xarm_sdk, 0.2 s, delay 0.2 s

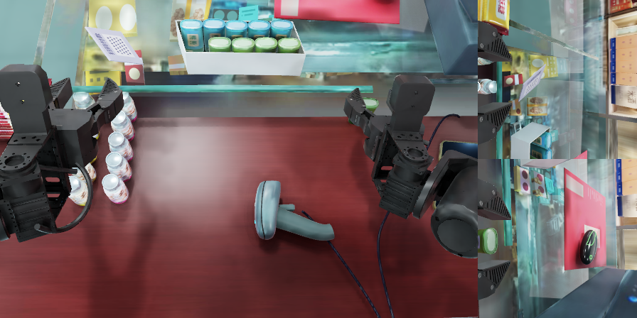R 568 -265 112, 82 -4 -57, -5 -100 -1, 55. L 518 209 230, 82 0 -57, 0 -100 0, 56. Camera 149 2 868, 37 -3 -93, -1 -100 2
right.set_servo_cartesian([567.8, -264.7, 112.5, -179.3, -55.3, -3.6])
right.set_gripper_position(434)
left.set_servo_cartesian([517.7, 209.1, 230.0, 179.9, -55.2, 0.3])
left.set_gripper_position(440)

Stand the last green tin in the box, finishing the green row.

right.set_servo_cartesian([573.4, -265.6, 98.1, -179.3, -55.1, -3.7])
right.set_gripper_position(438)
left.set_servo_cartesian([517.7, 209.2, 230.2, 179.8, -55.2, 0.3])
left.set_gripper_position(445)
